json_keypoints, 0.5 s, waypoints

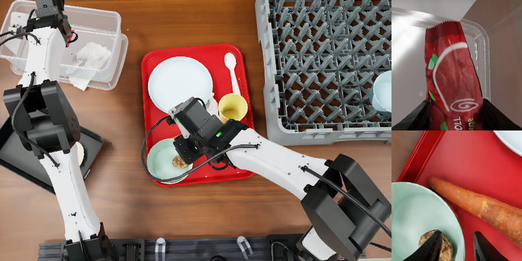R 264 46 67, 20 38 -90, 58 -79 -20, 28. L 598 428 68, 44 47 -76, 90 -19 40, 42. Camera 43 32 891, 30 -2 -95, -3 -100 1
{"right": {"points": [239.8, 1.0, 175.4, 250.0, 65.3, 71.8, 278.0, 27.4, 62.2]}, "left": {"points": [545.3, 371.3, 159.1, 626.3, 422.1, 80.1, 570.6, 434.0, 55.1]}}

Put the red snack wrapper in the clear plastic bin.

{"right": {"points": [235.8, -2.6, 158.9, 243.6, 59.0, 53.5, 271.2, 20.6, 44.1]}, "left": {"points": [546.6, 371.4, 143.5, 607.2, 423.4, 53.4, 589.2, 427.2, 45.6]}}
